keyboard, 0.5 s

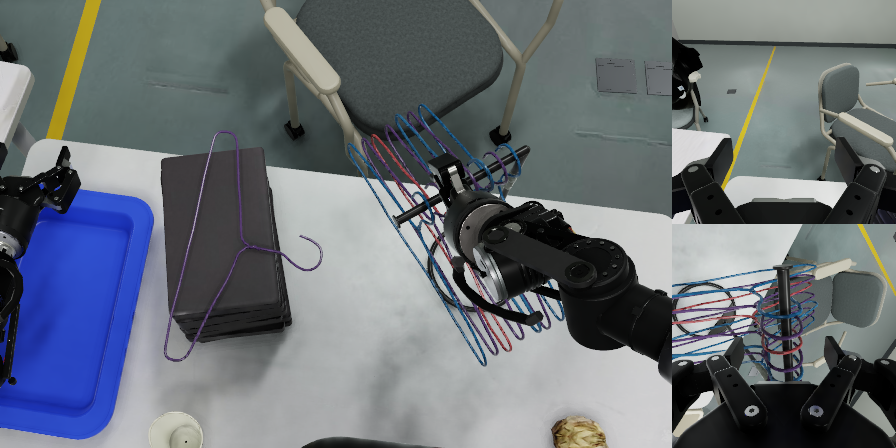R 143 888 359, -11 83 55, -39 -54 74, 79. L -426 978 480, 7 29 95, 100 0 -7, 87. Camera 1250, 0 94 35, 100 0 0

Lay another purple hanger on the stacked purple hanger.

R> a2 f22 w13
